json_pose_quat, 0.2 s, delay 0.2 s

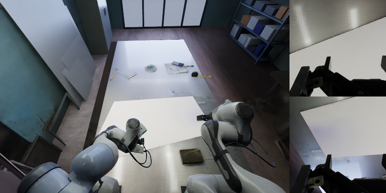R 350 -340 394, 48 0 -88, -1 100 0, 88. L 298 126 144, 10 7 -99, 8 99 8, 88. Camera -128 31 1109, 68 1 -73, 1 -100 -1
{"right": {"position": [0.350, -0.340, 0.394], "rotation": [0.246, -0.003, 0.969, 0.000], "gripper": 0.088}, "left": {"position": [0.298, 0.126, 0.144], "rotation": [0.049, 0.043, 0.997, 0.037], "gripper": 0.088}}

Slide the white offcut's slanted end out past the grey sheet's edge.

{"left": {"position": [0.295, 0.089, 0.088], "rotation": [0.015, 0.044, 0.998, 0.038]}}
